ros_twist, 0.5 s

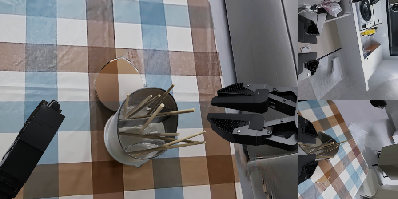R 408 -60 249, 26 74 -62, 86 -46 -20, 21. L 384 196 341, 80 -53 28, -33 0 94, 19. Camera 297 206 709, 25 -31 -92, -8 -95 30

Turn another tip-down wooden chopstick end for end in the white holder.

right_twist: {linear: {x: -0.003, y: -0.003, z: -0.045}, angular: {x: 0.02, y: 0.10, z: -0.31}}
right_gripper: {position: 0.022}
left_twist: {linear: {x: 0.000, y: 0.000, z: 0.000}, angular: {x: 0.00, y: 0.00, z: 0.00}}
left_gripper: {position: 0.019}
